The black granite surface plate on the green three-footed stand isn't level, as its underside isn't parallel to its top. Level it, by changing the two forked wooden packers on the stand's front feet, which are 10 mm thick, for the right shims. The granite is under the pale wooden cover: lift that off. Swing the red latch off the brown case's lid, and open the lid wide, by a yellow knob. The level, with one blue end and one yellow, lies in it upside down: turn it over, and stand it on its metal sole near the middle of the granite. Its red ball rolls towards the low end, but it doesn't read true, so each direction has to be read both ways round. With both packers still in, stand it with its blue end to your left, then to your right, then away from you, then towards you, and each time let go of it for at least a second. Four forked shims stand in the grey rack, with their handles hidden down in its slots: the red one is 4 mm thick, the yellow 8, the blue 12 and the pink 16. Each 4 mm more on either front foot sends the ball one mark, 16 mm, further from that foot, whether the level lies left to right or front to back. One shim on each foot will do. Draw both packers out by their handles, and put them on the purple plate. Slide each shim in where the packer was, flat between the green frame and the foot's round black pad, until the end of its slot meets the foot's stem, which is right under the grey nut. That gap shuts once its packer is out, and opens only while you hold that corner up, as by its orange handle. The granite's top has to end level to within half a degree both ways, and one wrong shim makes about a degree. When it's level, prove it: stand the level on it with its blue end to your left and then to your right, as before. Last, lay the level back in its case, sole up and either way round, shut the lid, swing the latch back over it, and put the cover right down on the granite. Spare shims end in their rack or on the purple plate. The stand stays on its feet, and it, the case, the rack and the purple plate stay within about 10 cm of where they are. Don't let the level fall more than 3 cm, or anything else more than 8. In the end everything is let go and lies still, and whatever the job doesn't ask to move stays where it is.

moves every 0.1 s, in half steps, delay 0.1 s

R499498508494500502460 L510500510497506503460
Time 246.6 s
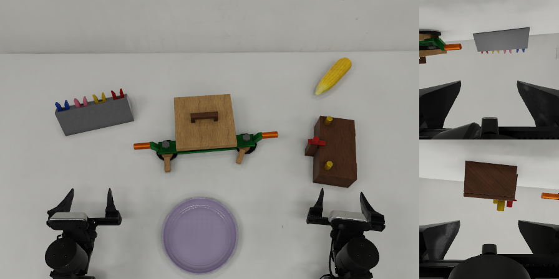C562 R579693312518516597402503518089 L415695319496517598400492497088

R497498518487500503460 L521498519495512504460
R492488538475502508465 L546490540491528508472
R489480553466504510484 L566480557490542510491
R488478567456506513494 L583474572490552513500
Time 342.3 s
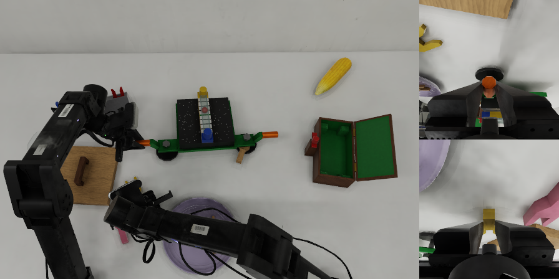C562 R447714319473577558408497460016 L447711360555583500492505600018

R589462536498548504490
R590472540498548504490
R580480540500544503490
R551490536500530503490
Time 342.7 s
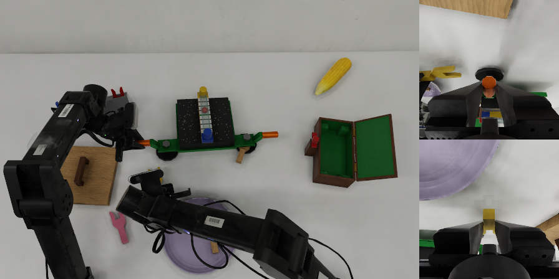C562 R461710324487579560401495485016 L447711360555583501492505600018

R531494531501520502490
R513496523504510502490
R504496517504506502490
R500494513
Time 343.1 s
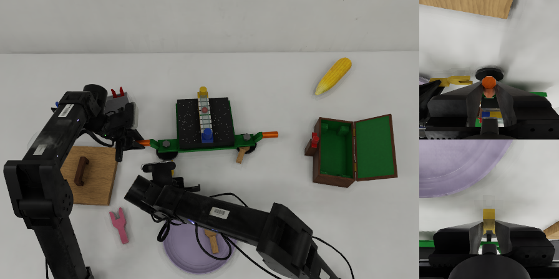C562 R467710329493579561400494496016 L447711360555583501492505600018

R501492507
R501490507
R499490506
R499490506
R499490506
R502492506
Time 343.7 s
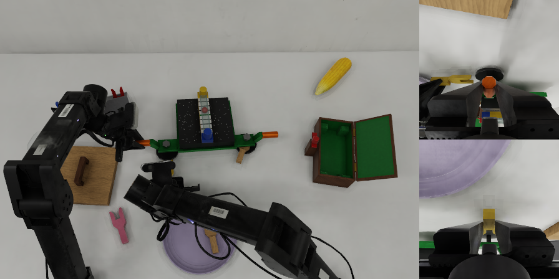C562 R467710330493579561400494496016 L446711360555583501492505600018

R501494504
R501496502
hold
hold
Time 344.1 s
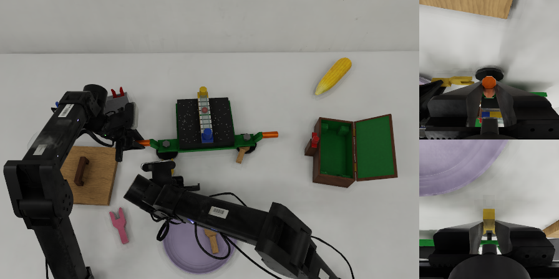C562 R467710330493578562400494497016 L446711360555583501492505600018

hold
R500500503
R499500506
R497504513
R496508517
R494512521
R494516521
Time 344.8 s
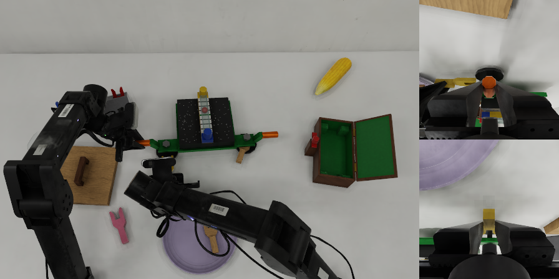C562 R467710333493578563400493498016 L446711360555583501492505600018

R492514525
R493510529
R493510532
R492508535
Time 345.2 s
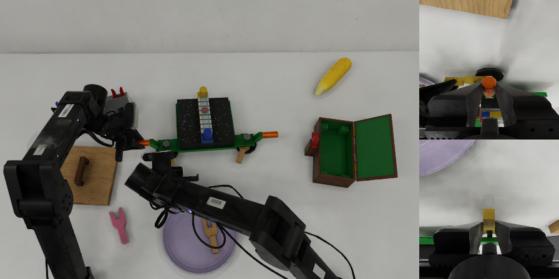C562 R466711338494577563400493498016 L446711360555583501492505600018

R493510529
R495510525497496497490
R497510518496496495490
R496510514496496498490
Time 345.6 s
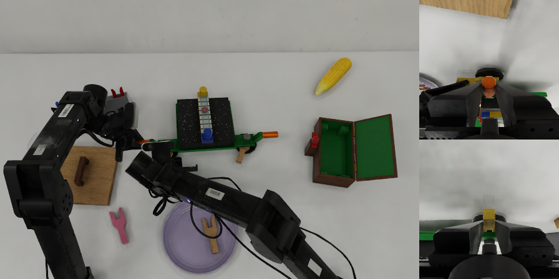C562 R465711345494577563400493498016 L446711360555583501492505600018

R497510513
R497508515
R497506515
R496504514
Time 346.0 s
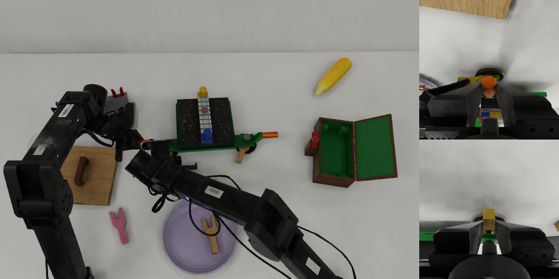C562 R465711345494579561400495497016 L446711360555584501492504600018

R496502514501500502523
R497502515501500502523
R499504511501500502518 L502502499
R500512497 L502504499
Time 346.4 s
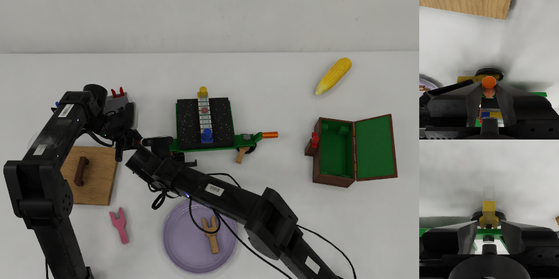C562 R465710348493577563400493498037 L446711360555584501492504600018

R500506487 L500510497503500495490
R500494482 L500516497505500493490
R508466475499492498506 L500518497506500492490
R518440472499488498506 L499520498506500492490
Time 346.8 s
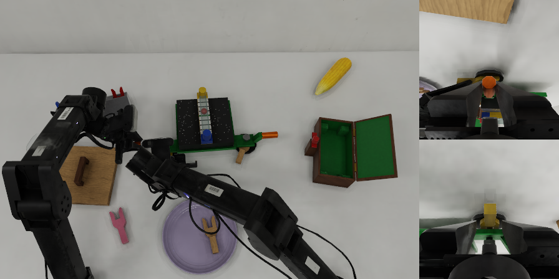C562 R465711346494578562400495496038 L446713360557582503492502600018

R533410483500474500500 L499516498505500493490
R545400494500462497500 L500510500503500495490
R560400510500450497500 L502506499502500496527
R571404517502444496500 L502504499500500497527
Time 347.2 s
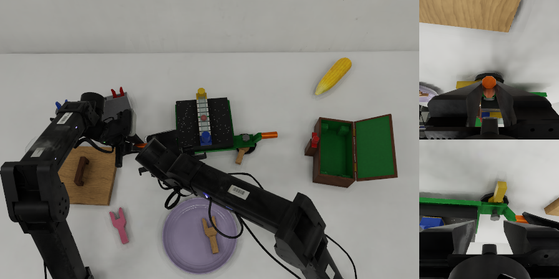C562 R472694344483578561402495479043 L446715359559581506492499600020

R585434521502438496500 L503504500500502497521
R593456522502436496500 L514514501
R604480526503436495500 L508506504
R610490526505436496500 L497494503
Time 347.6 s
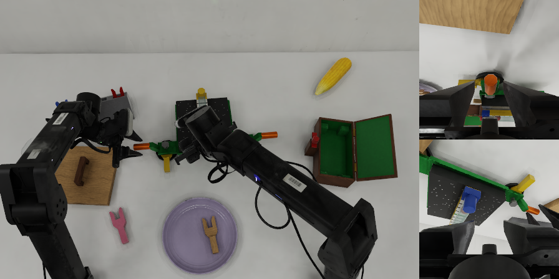C562 R491682351466578552415498448043 L444714359559580506491499600043

R611494525503434497500 L487464500500496500500
R613496521503432497500 L483442496500492500500
R612496516502432499500 L509416492500480500500
R612496516502432499500 L535406489499470498500
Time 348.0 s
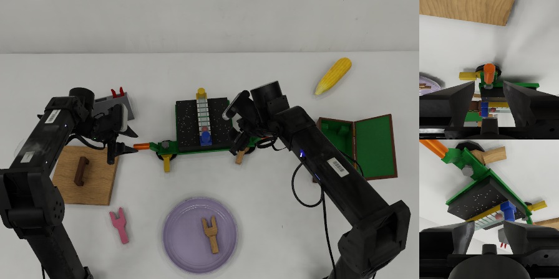C562 R517682360451579536443502418043 L442703359559580510486498599043

R607508513500432500500 L574418489497460497500
R602520507499432498500 L595438489497454497500
R580546499498436501500 L615468491497448497500
R565566493497440503500 L626488495500444497500
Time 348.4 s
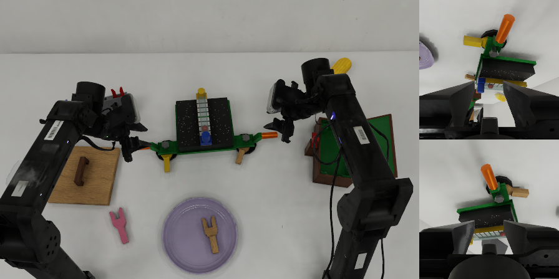C562 R539687366444581516477503403043 L459689354556580524463499593043

R535566492498452504500 L632498497502444496500
R514560491499464506500 L632498500503442495500
R495534491501480507500 L632496500503442495500
R486518493499492508500 L632496500503440495500
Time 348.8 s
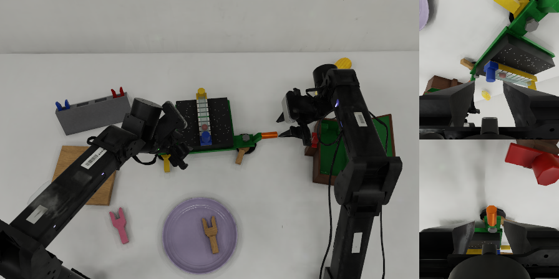C562 R544699366443582503499502400043 L481690350547580537439499580043

R486502496499498508500 L619520500503440495500
R488494495498500507500 L607540500505442493500
R489492493496500508500 L585570505505444493500
R488492492496500508500 L571588511506446492500
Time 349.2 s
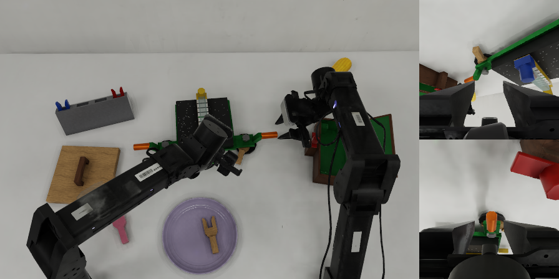C562 R544701367443582502501503400043 L503697346533580550418499557043

R488492492496500508500 L551582518508458494500
R491492492496500508500 L538570521508468494500
R493492495 L523536525509480492500
R496494495 L515518521509490495500
